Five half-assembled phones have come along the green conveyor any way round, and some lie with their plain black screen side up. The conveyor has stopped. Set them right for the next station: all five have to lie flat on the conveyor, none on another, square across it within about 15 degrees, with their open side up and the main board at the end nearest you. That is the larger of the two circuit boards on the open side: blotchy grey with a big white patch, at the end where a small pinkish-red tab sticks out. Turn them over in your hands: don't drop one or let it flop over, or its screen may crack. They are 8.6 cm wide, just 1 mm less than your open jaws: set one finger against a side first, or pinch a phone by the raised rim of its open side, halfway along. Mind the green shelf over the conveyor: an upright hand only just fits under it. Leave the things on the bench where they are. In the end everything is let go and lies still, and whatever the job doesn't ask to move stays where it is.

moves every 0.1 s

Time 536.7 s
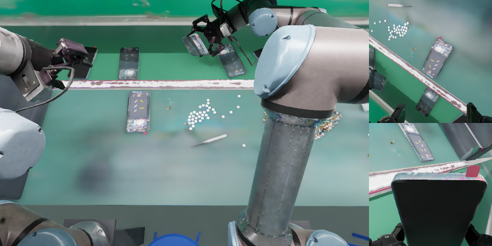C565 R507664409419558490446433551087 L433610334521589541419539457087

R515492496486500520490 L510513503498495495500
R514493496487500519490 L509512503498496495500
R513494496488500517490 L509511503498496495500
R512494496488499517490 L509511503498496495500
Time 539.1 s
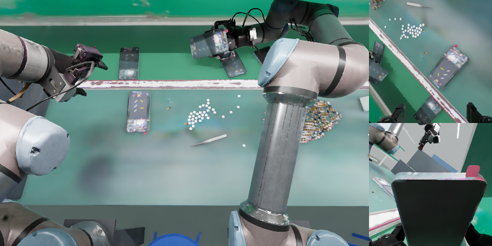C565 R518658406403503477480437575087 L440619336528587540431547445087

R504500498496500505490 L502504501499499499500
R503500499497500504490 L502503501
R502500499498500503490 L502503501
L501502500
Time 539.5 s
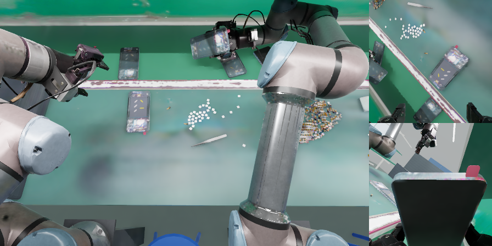C565 R519658405403499477482439577087 L441619337528587540431547445087

hold
hold
hold
hold
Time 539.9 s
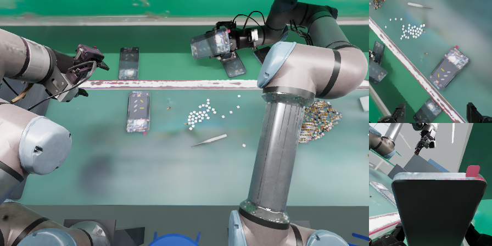C565 R519658405403498477483439577087 L441619336528587540431547445087

L503500504500499499500
L511498516500496497500
L525497533500493494500
L542496555499489490500
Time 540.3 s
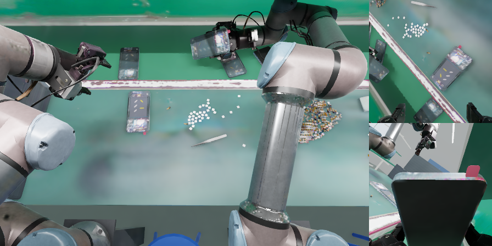C565 R519658405403498477483439577087 L443620340529587540434548442087

L560498576498485486500
L577505594497481482500
L592515607496479479500
L575515585497483483500
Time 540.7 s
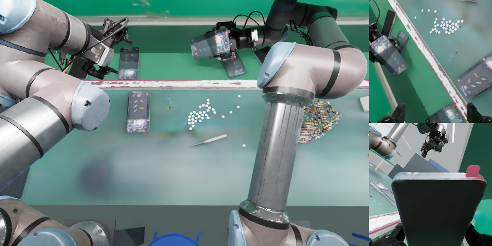C565 R519658405403498477483439577087 L456620357533584542447554434087

L584527589496482481500
L591539590495481479500
L574534571496485483500
L583546574494484481500
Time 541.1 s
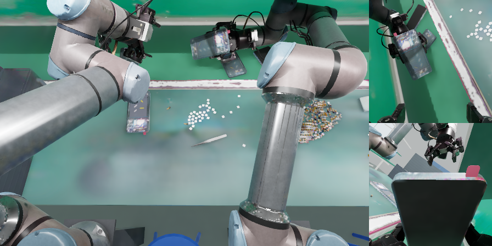C565 R519658405403498477483439577087 L478628381540579545470558425087

L588558572493483480500
L570549556494487484500
L575559554494486483500
L573564549493486483500
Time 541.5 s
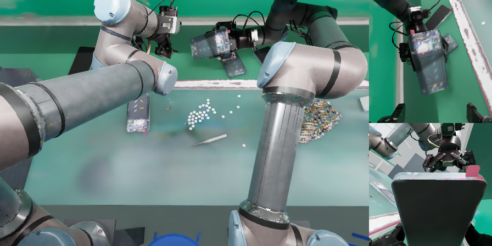C565 R519658405403498477483439577087 L496641396546576547488557419087

L571568544493487483500
L564564537494488484500
L550552527495491487500
L533535517497494491500
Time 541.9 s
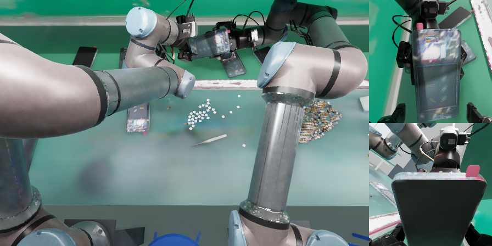C565 R519658405403498477483439577087 L511656405551572548503554416087

L520521509498497495500
L511510505499499497500
L506504502
L504501502
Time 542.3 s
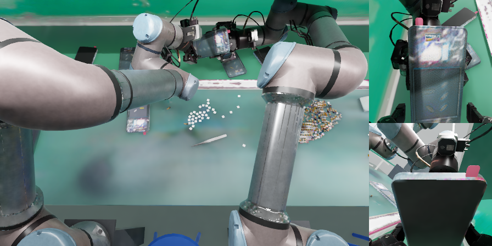C565 R519658405403498477483439577087 L515660407552571548507552415087

L503500501
L502499501
hold
hold
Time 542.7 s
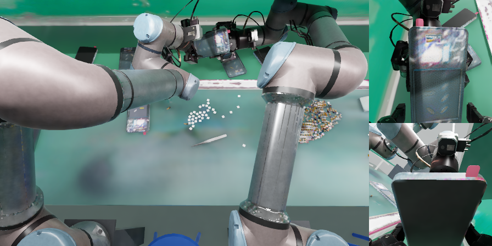C565 R519658405403498477483439577087 L515660407553570548507552415087

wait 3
L502502501
L504504501
L506506503
L507507505
L507506505
L507506505
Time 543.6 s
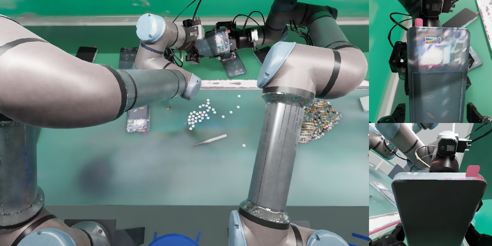C565 R519658405403498477483439577087 L517661408553570548507553415087

L506506504
L505506501
L504506499
L503505498
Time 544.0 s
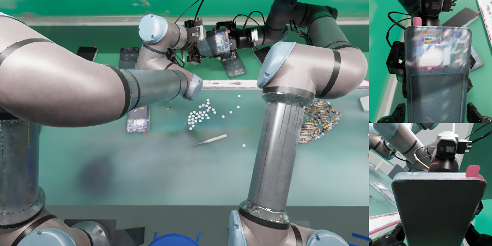C565 R519658405403498477483439577087 L518662408553570548507552415087

L502505497
L501505496
L500505496500499500500
L501505497501498500500
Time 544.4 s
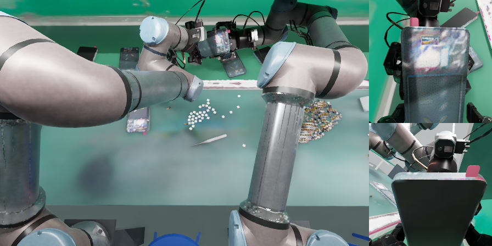C565 R519658405403498477483439577087 L519663408553570548507553415087

L501505497502497499500
L501505498503496499500
L501505498504496498500
L502505499504495498500
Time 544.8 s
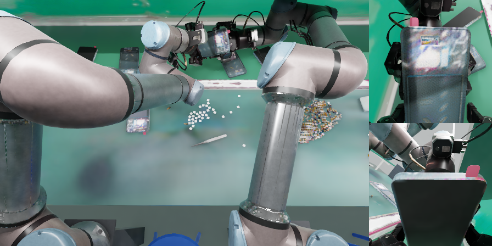C565 R519658405403498476482439577087 L519663408552569551510555417087

L502506499505495497500
L502505500505495498500
L502505501505496498500
L501504501504496498500
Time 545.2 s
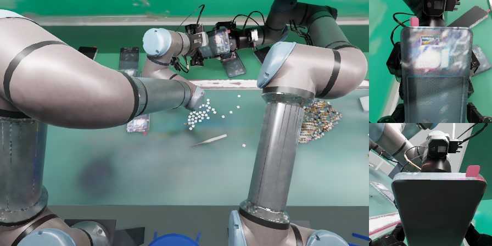C565 R519658405403498476482439577087 L520663408551564557515559420087

L501503501503497499500
L500503501502498499500
L500502502
L500501502501499499500
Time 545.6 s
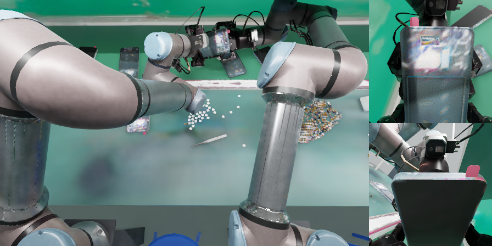C565 R519658405403498477483439577087 L520663409551563559517560422087

L500501502
L499501502
hold
hold
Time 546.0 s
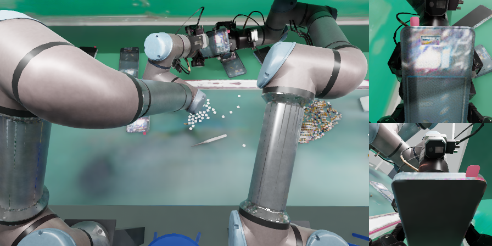C565 R519658405403498477483439577087 L520663409551562560517561422087

hold
hold
L499500501500499500482
L500500500500499500482
L500500500500499500482
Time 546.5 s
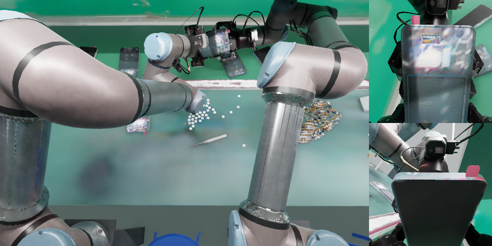C565 R519658405403498477483439577087 L520664409551562560518560422087

hold
hold
hold
hold
hold
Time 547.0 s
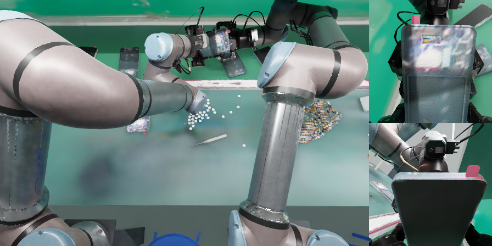C565 R519658405403498477483439577087 L520664409550562560518560422087

R500500499500499500514
R500501499
R500501498
R500502497
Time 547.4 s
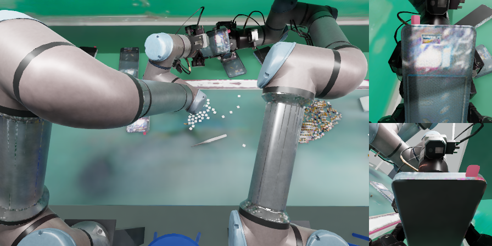C565 R519658405403498476482439577087 L520664409550562560518560422087

R500503498502498499500
R501503499503497498500
R502503500505495497500
R502502500506494497500
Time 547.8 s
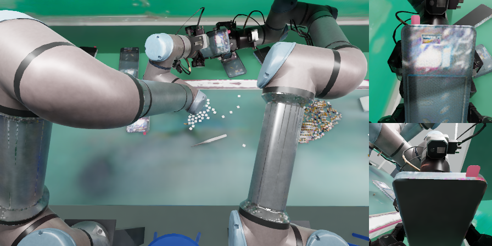C565 R520658405403500474480437575088 L520664409550562560518560422087

R502502501508493497500 L499498501
R502503502508493497500
R501503502508493497500
R501502503508493497500
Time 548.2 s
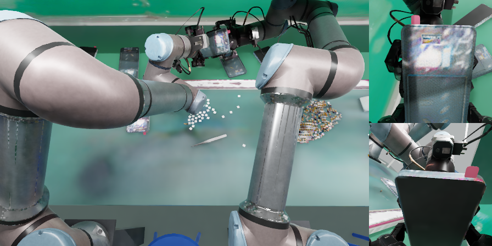C565 R520659405405504470475434571088 L520664409550562560518560422087

R501501505506495497500
R502500507504496498500
R504501509502498499500 L499498499
R506503511 L499497497
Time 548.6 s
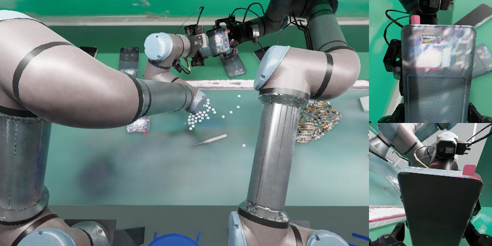C565 R521659407406507466471431566088 L519664409550562560518561423087

R508506511 L496496494
R511508512 L493495492
R513510511504498496500 L489499494500505504490
R515511510507496493500 L486502497501509507490
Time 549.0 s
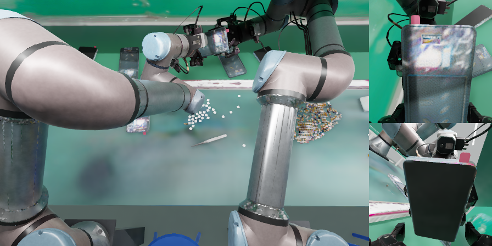C565 R523660409406507466470431566088 L518662408550562560518561423087

R516513509511494489500 L484507501501515512490
R517514508514492486500 L484511504501519516490
R517514507517491484500 L485513507501522519490
R518512507518490482500 L486514508501524520490
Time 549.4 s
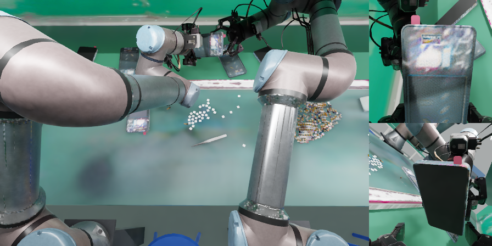C565 R528664411410521461459428556088 L514664409550568554499563422087

R518513505519490481500 L486515509501525521490
R517513505519490481500 L486515509501525521490
R517513504519490481500 L486516509501525521490
R517513504519489481500 L487517509501525521490
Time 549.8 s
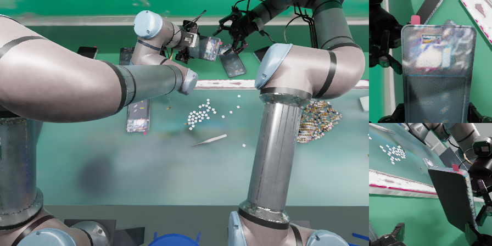C565 R532668412419541459444428540088 L511667412548576544472561426087

R517513504519489481500 L487518509501525521490
R517513503519489481500 L487519509500525522490
R518513503520489481500 L487519509500525522490
R518513503520489481500 L487519509500526522490
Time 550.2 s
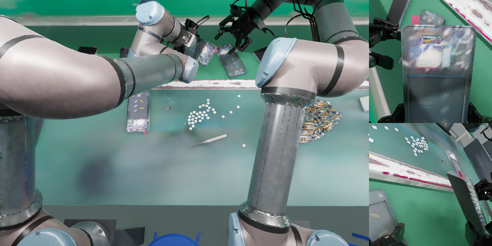C565 R536671413430559460430433523088 L507670414542584536447554435087

R518513503520489481500 L487520510500526522490
R517513503519490481500 L487520510501526521490
R517513503519490481500 L488520510501525521490
R517512502519490482500 L488520509501525521490
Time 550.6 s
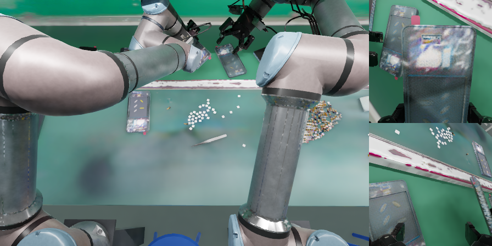C565 R541675414444575465418442506088 L504674417533590528426543449087

R513509502515492486500 L491516507500519517490
R512509502514492487500 L492516506500518516490
R511508501513493487500 L493515505500517515490
R509508501512493488500 L494515504500516514490
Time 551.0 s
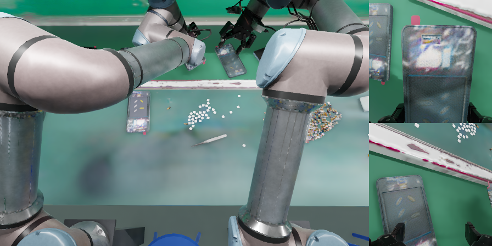C565 R544677414454584471413451495088 L502677419525594525415534460087

R509508501512493488500 L494515504500516513490
R508507501512493489500 L495514504500515513490
R508507501511494490500 L496514504500514512490
R507506501510494491500 L496513504500513511490
